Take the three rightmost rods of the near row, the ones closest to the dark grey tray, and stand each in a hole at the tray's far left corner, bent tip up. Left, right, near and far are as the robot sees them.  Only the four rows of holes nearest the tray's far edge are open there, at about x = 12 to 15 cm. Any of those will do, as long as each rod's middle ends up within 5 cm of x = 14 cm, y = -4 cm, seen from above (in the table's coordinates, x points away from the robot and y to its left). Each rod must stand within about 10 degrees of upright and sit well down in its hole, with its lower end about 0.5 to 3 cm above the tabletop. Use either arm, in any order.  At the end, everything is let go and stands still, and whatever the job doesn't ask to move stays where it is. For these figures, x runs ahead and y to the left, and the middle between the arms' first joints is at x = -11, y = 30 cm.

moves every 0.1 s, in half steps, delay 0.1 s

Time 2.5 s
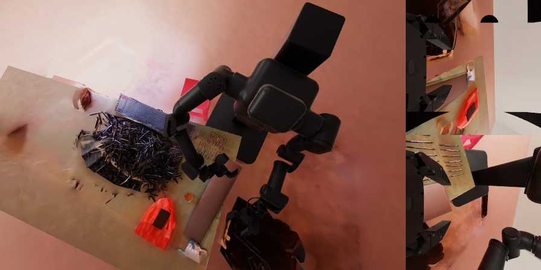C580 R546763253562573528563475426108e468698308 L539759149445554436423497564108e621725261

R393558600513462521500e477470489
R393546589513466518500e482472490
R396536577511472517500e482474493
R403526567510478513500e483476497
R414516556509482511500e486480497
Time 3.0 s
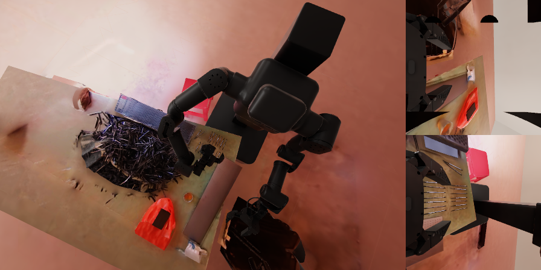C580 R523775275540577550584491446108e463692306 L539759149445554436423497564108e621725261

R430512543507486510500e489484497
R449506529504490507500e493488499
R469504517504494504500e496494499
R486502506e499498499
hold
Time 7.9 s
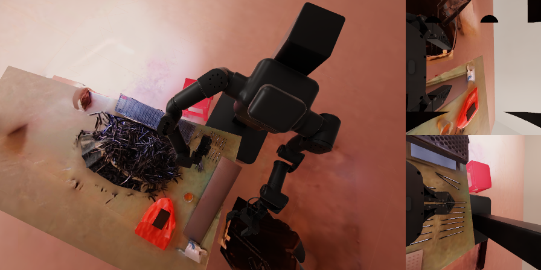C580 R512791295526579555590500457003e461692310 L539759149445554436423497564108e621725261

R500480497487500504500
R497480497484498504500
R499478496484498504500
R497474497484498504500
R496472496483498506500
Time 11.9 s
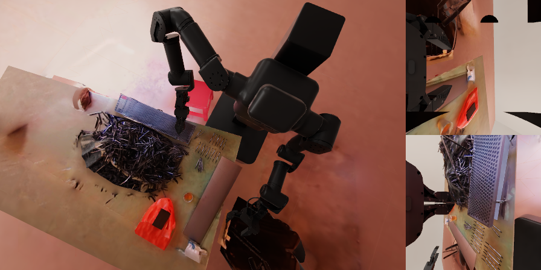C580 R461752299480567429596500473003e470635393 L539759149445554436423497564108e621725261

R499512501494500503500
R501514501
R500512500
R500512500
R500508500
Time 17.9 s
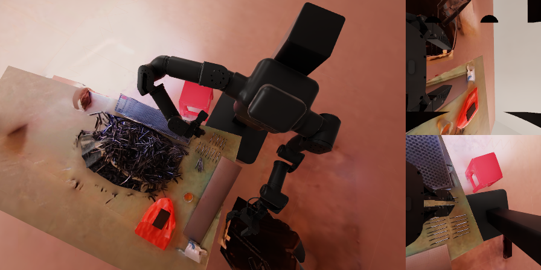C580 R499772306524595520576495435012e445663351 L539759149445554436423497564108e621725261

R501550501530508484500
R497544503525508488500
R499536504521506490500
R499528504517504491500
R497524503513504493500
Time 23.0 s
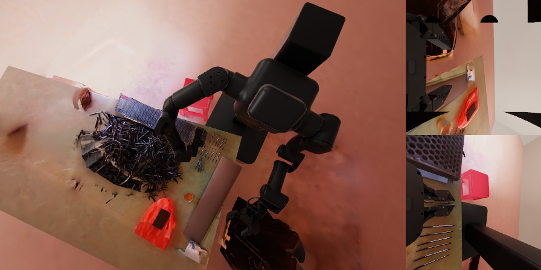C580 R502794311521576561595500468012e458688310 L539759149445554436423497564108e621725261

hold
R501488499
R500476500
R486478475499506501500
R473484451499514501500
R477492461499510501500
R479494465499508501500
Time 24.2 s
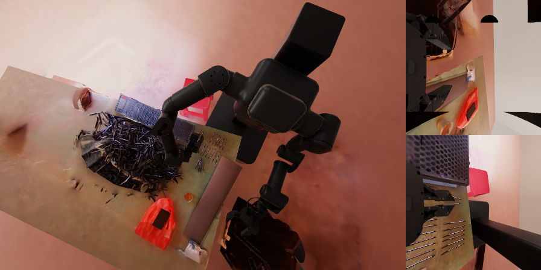C580 R496789300529576558590500456012e458685307 L539759149445554436423497564108e621725261

R487496479499506501500
R489496483
R491496483500504500500
R490496482
R490498485499504501500
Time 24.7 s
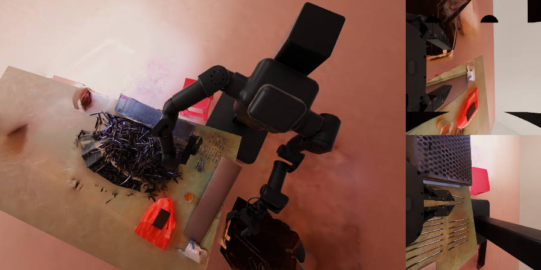C580 R494788296531576557588499453012e459685305 L539759149445554436423497564108e621725261

R493498487
R494498492
R497498494
R499498496
R500498494
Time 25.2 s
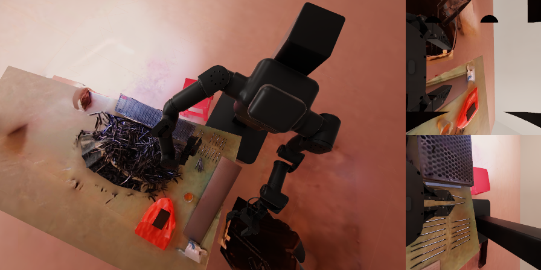C580 R493788294531577556587500451012e460686304 L539759149445554436423497564108e621725261

R500498494
R499498496
R499498496
R499498496
R499498496
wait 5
R507516504500490500500
R514528508501482501500
R521530510503480500500
R511524508501490499500
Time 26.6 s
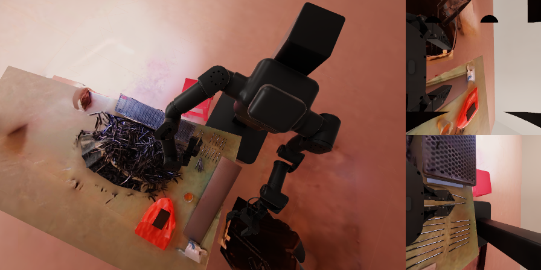C580 R494790294526577558591500459012e462687302 L539759149445554436423497564108e621725261

R506520506
R500514506
R503508503
R500506503
R500506503
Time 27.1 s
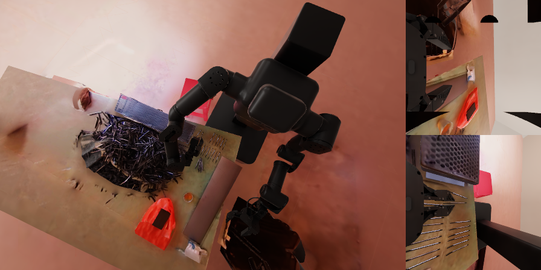C580 R495794295525577559592500461012e466691299 L539759149445554436423497564108e621725261

R501506504
R501506504
R501506504501500501495
R501506504501500501495
R503506503500500500495
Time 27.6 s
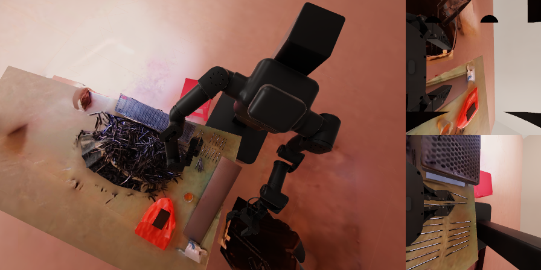C580 R495794295525577559592500462010e467691299 L539759149445554436423497564108e621725261

R506506503500502500495
R507496501
R501482501e480478503
R497484503e484480499
R496492501
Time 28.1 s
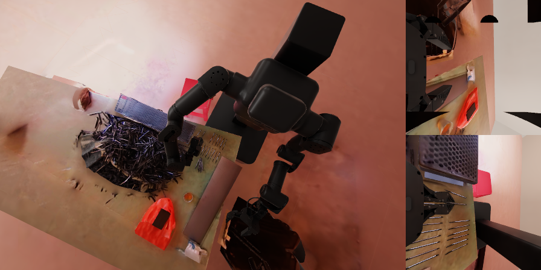C580 R496792295525577559592500461003e465689300 L539759149445554436423497564108e621725261

R500500503500498500506
hold
hold
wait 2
R500494500496500501509
R499488499492498503500
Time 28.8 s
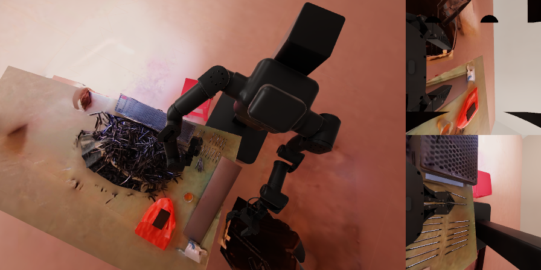C580 R496792295525577559592500461003e463687300 L539759149445554436423497564108e621725261

R497484497487498504500
R500484497487498504500
R500480497487500504500
R497480497486500506500
R497478497486498506500
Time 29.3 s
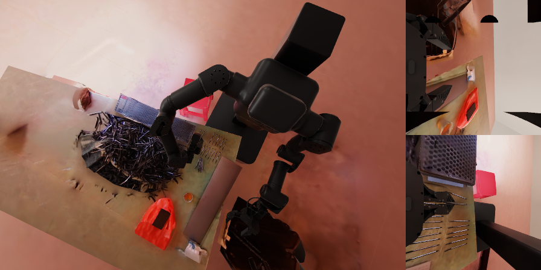C580 R495788295520584551593500462003e455681308 L539759149445554436423497564108e621725261

R499476499484498504500
R497474497483498506500
R496472499483498506500
R497468497483498506500
R494466497482498507500
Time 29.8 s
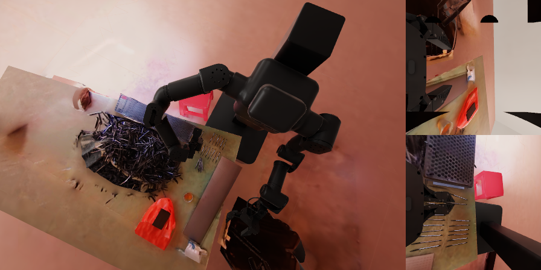C580 R494783295515591539593500464003e449674319 L539759149445554436423497564108e621725261

R491464497480498509500
R491464497480498509500
R490462499479498507500
R487460499479498507500
R483458500477498509500
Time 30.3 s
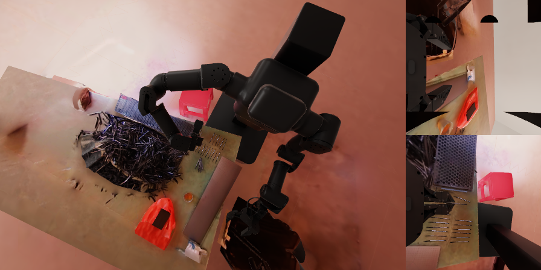C580 R492774294507597522594501467003e444667333 L539759149445554436423497564108e621725261

R483458500476498510500
R482458502476498510500
R482458502476498507500
R477458503475498509500
R473460504476498510500
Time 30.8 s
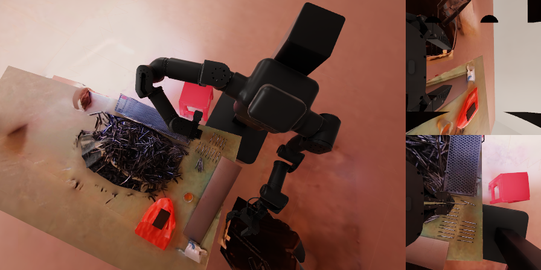C580 R488765294499600503595502469003e444660349 L539759149445554436423497564108e621725261

R473464504476498510500
R472466503476498510500
R473468507476498510500
R470470507476498510500
R472476509477498509500
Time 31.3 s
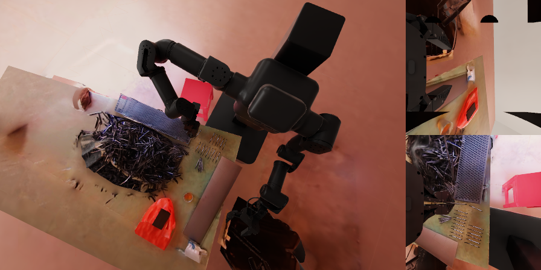C580 R480755295490597479596504471003e451651370 L539759149445554436423497564108e621725261

R472480509477500509500
R473484510477500509500
R477488514480500509500
R480494514482500507500
R483496511483498506500
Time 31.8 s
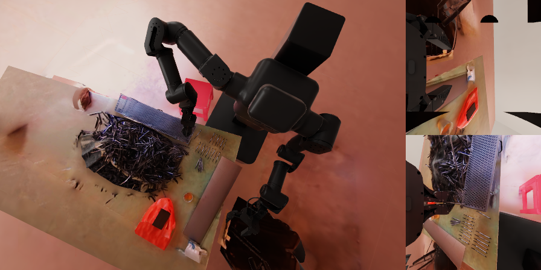C580 R473751295483590460596506473003e461644386 L539759149445554436423497564108e621725261

R485500513483500506500
R485502513483500506500
R490506516484500504500
R489508514486500506500
R489510514487500504500
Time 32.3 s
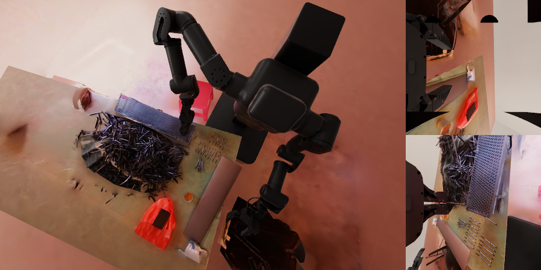C580 R469749296478579443596508474003e472639395 L539759149445554436423497564108e621725261

R490512513489500503500
R492514511490500504500
R493514510489500506500
R494514509487500504500
R496514507489500503500e493508496
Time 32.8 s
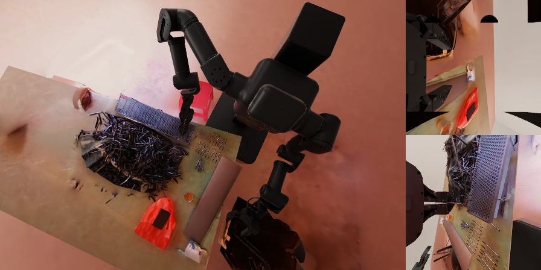C580 R466751297475570433596510474003e475639398 L539759149445554436423497564108e621725261

R497514506490500504500e489510494
R499516507490500504500
R501518507
R500518506
R499514501
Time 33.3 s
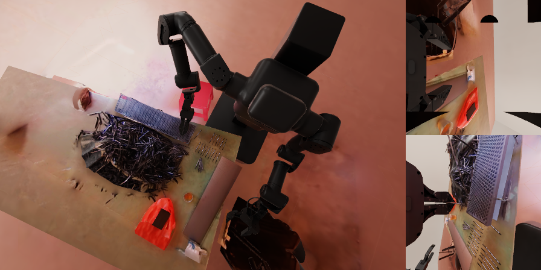C580 R466754297473564428596510474003e473643397 L539759149445554436423497564108e621725261

R496514501
R497508500
hold
hold
hold
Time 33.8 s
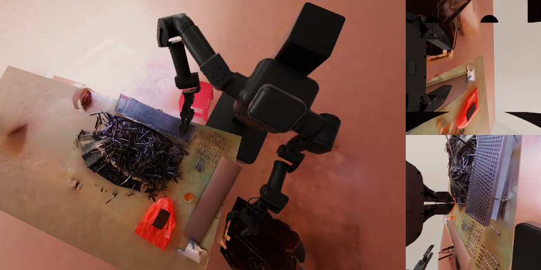C580 R466756297473564428596510474003e472644396 L539759149445554436423497564108e621725261

R499504501
R500508500
R500512500
R500512500
R499516501
R499520501
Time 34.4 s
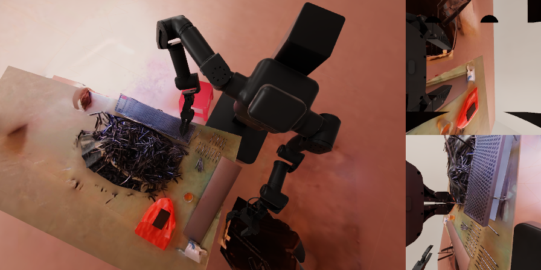C580 R466758297473564428596510474003e470646395 L539759149445554436423497564108e621725261

R500530503
R500536503
R501524501
R500522500
R497524500
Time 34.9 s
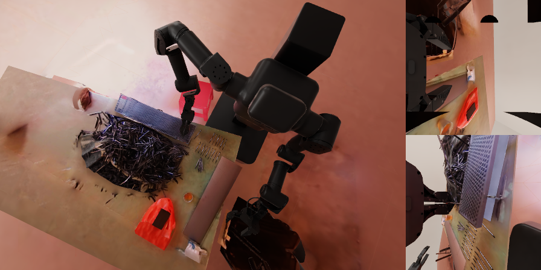C580 R466764297473564428596510474003e466651391 L539759149445554436423497564108e621725261

R499526501
R499514501
R500512500
R499514501
R499516501
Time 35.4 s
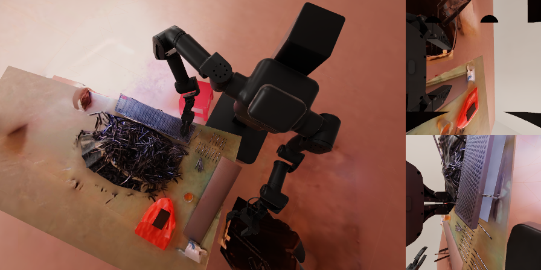C580 R466768297473564428596510474003e464654389 L539759149445554436423497564108e621725261

R499516501e476508473
R500516500e473508468
R503514503
R501508504
hold
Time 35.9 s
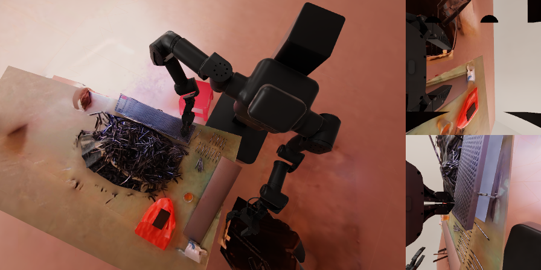C580 R466772297473564428596510474003e459656383 L539759149445554436423497564108e621725261

hold
hold
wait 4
R499500501500500500514
R499500501500500500510
R500500500500500500507
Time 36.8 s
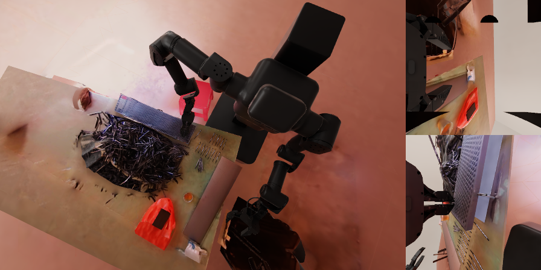C580 R466772297473564428596510474009e459656383 L539759149445554436423497564108e621725261

hold
hold
hold
hold
R509480508515502493500
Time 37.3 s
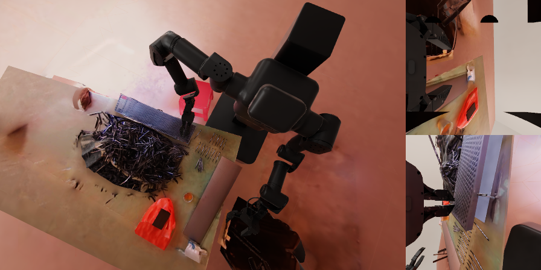C580 R466772297473564428596510474012e460655384 L539759149445554436423497564108e621725261

R519460515530506487500
R527444513534508486500
R534450511534506486500
R541458507532504487500
R542466505532504487500
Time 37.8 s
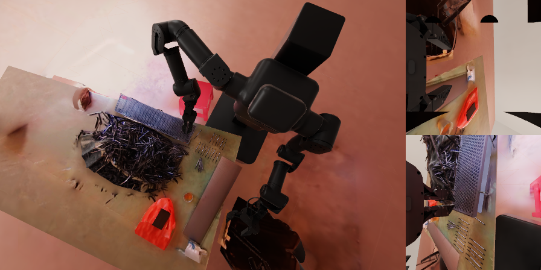C580 R472765303479585451595507470012e465647390 L539759149445554436423497564108e621725261

R545476502531504486500
R544482498530504487500
R544494498532502487500
R542502500534502486500
R534512500532504487500
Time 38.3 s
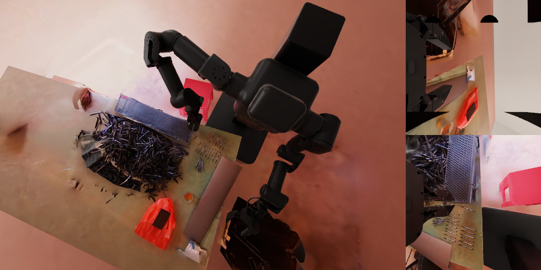C580 R485761307490598482594504465012e455651378 L539759149445554436423497564108e621725261

R533518501532504487500
R528526500534504486500
R524530498534506486500
R517536500535506487500
R514542500535506487500
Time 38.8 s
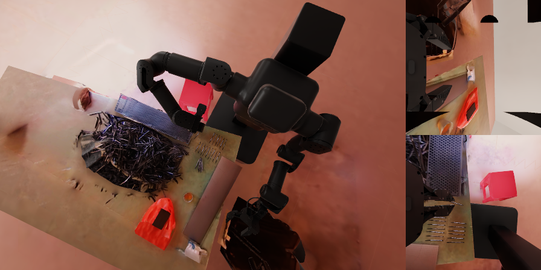C580 R493767308503599514592502461012e445659353 L539759149445554436423497564108e621725261

R509548503535506487500
R506552503537506486500
R500552503534504486500
R496546501528504488500
R497538503524504493500e521544442
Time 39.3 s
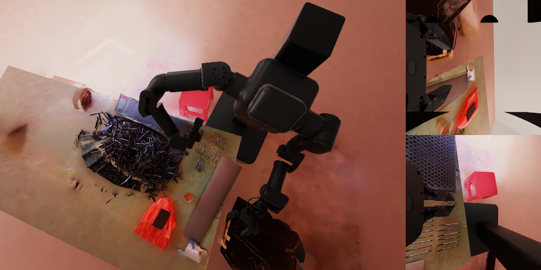C580 R495778308517589542590503457012e445667328 L539759149445554436423497564108e621725261

R497532503520504494500e521540456
R500526503514502494500
R499522501510502496500
R500518503510502496500
R500516503510502496500
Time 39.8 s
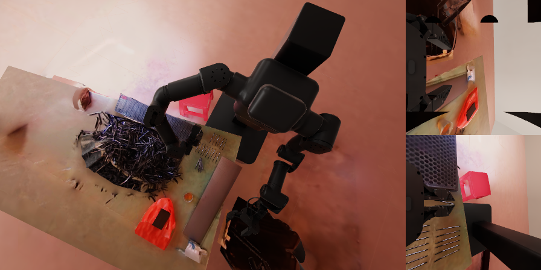C580 R494785309523581554589505455012e449675317 L539759149445554436423497564108e621725261

R500516503510502496500
R500516503510502496500
R500512503506502497500
R500506503
hold
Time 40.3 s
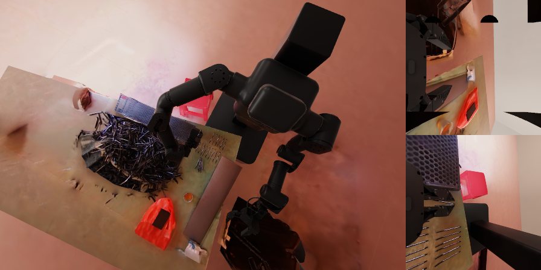C580 R494788308526577559589505454012e453680311 L539759149445554436423497564108e621725261

hold
hold
R500518503503496500500
R496536504503494500500
R500534506
R501522504
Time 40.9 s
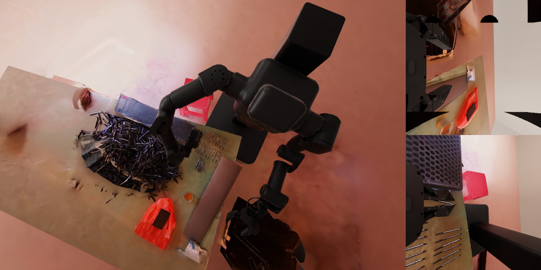C580 R494792309525576560590505456012e455682309 L539759149445554436423497564108e621725261

R503512500
R501508499
R500506500
R500506500
R500506500499500501496
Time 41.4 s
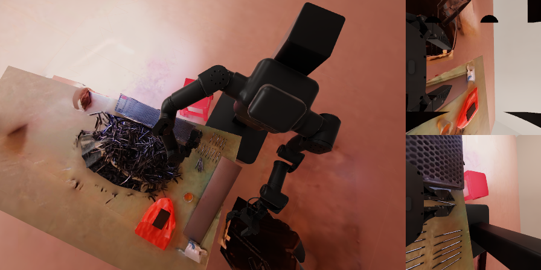C580 R494794309525576560590505457012e457685308 L539759149445554436423497564108e621725261

R500508500
R500508500499500501495
R499508501500500503495
R496508501500500503495
R494508503
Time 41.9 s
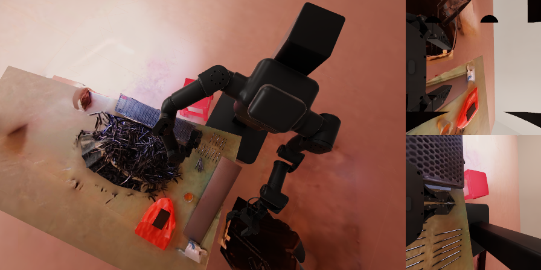C580 R495794309526576560590504457003e457685308 L539759149445554436423497564108e621725261

R494502503500488503500
R494494503500474503500
R496494501500466503506
R501496499500468500500
R504498496499468499500
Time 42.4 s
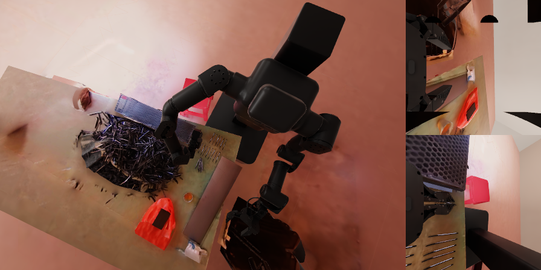C580 R494794310514576563596506472003e459685304 L539759149445554436423497564108e621725261

R503498497500468500500
R504502496500482500500
R503506497
R499504499500500500514
R501502501500500500510
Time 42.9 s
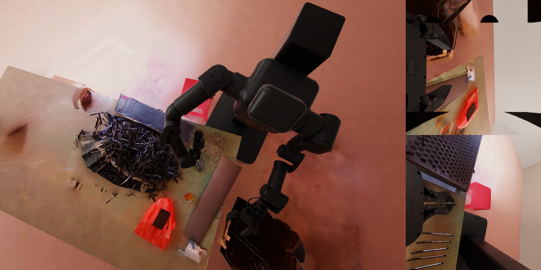C580 R494794309503576565599506488004e463686300 L539759149445554436423497564108e621725261

R503502500500500500507
hold
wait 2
R503490500
R503478500
R493476479500512497500
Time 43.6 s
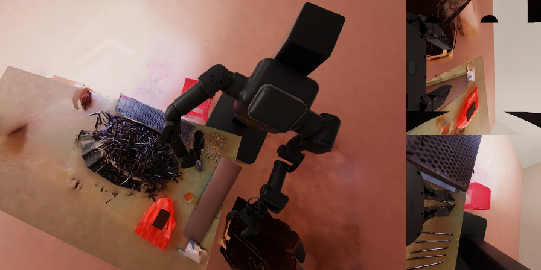C580 R494793309503576565599506488012e463686300 L539759149445554436423497564108e621725261

R487484462499522496500
R480490458497522497500
R488494475499512499500
R491494477499510499500
R494492477499512499500
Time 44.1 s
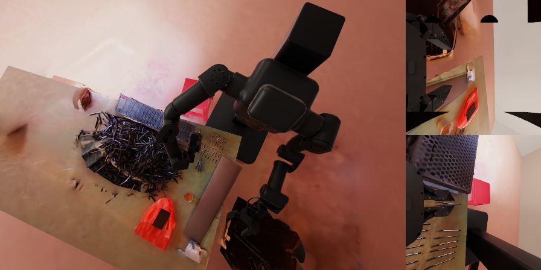C580 R492790304513576564597503476012e461684300 L539759149445554436423497564108e621725261

R491494477499512499500
R493496482499510499500
R494496483499508499500
R497494483499508499500
R497496483499508499500
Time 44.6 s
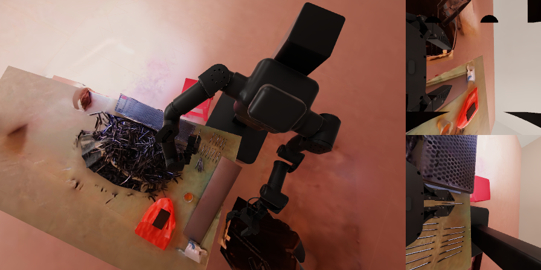C580 R490788299521576562594501467012e462684299 L539759149445554436423497564108e621725261

R496496484499508499500
R497498489
R500498494
hold
hold
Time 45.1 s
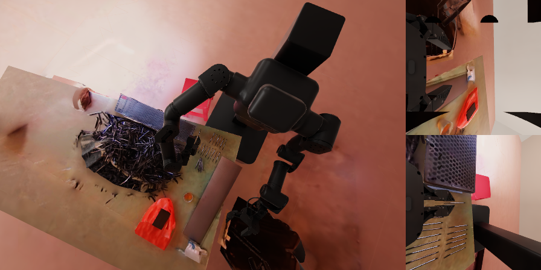C580 R490788297524576560593501463012e462684299 L539759149445554436423497564108e621725261

hold
R504514504499498499500
R503528508499496499500
R504526510
R506518506
R503516503
R503512503
